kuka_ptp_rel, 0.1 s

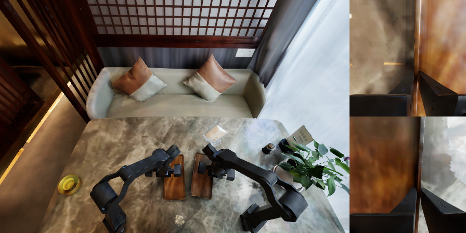R joints 33 92 53 -51 0 46, 217 -171 32, 1 0 -100, -23 -97 0, 4. L joints -43 101 63 -50 0 -43, 221 101 29, 1 -2 -100, -1 -100 2, 4. Camera -42 61 877, 63 -2 -78, -1 -100 2

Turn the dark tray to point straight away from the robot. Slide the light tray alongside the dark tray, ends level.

R: PTP_REL {A1 -0.42, A2 0.83, A3 0.85, A4 0.12, A5 -0.19, A6 -3.60}
R: GRIP(0.0)
L: PTP_REL {A1 0.13, A2 0.73, A3 0.71, A4 0.03, A5 0.00, A6 0.13}
L: GRIP(0.0)
